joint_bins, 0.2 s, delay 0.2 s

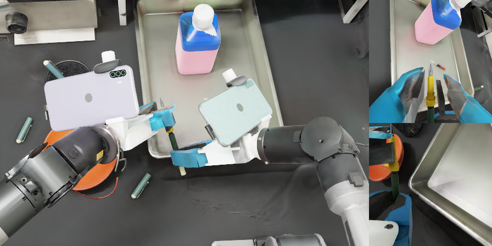R joints -2 60 -37 46 63 92, 213 -99 108, 30 58 -76, 42 -79 -44, 9. L joints -47 77 -59 17 29 69, 287 -75 154, 52 -55 -66, -16 -82 56, 6. Camera 4 3 866, 34 -15 -93, -18 -98 9

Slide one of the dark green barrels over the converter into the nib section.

128 128 128 128 128 128 0 126 127 130 132 128 123 0
